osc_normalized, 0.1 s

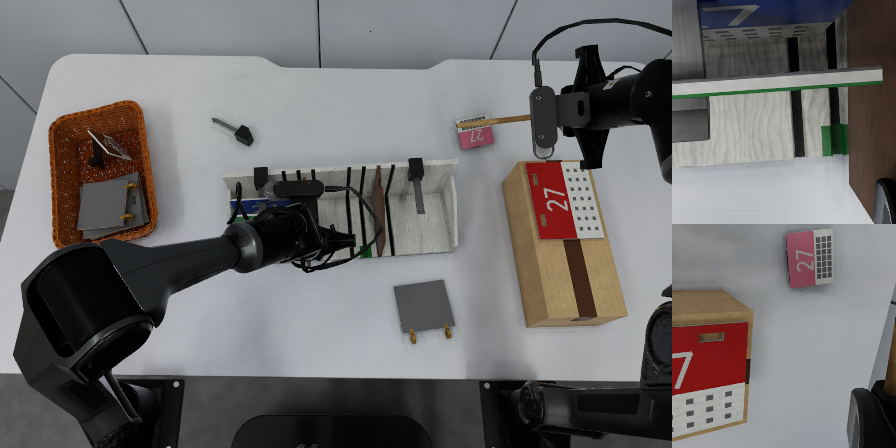R 405 -331 286, 49 5 -87, 86 12 50, 16. L 263 47 103, 27 1 -96, 4 -100 1, 6. Camera -5 3 877, 37 -1 -93, 0 -100 1

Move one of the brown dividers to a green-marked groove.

[0.000, 0.000, 0.000, 0.000, 0.000, 0.000, 1.00, 0.002, 0.000, 0.001, 0.000, 0.000, 0.000, 1.00]
